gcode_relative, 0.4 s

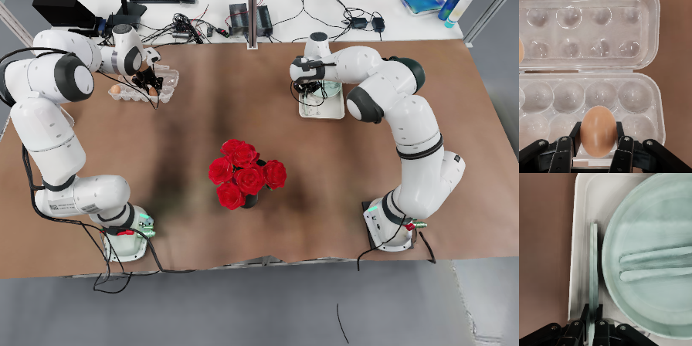R 620 -252 18, 0 -1 -100, -1 -100 1, 11. L 621 481 70, 0 0 -100, -11 -99 0, 43. Camera -301 24 1160, 40 -3 -91, -4 -100 1

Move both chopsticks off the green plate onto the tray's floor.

T1 G91 G1 X-1.3 Y-0.9 Z1.0 A0.2 B0.5 C0.0 S26.0
T2 G91 G1 X0.0 Y-0.2 Z-0.1 A0.1 B-0.1 C-0.1 S55.2
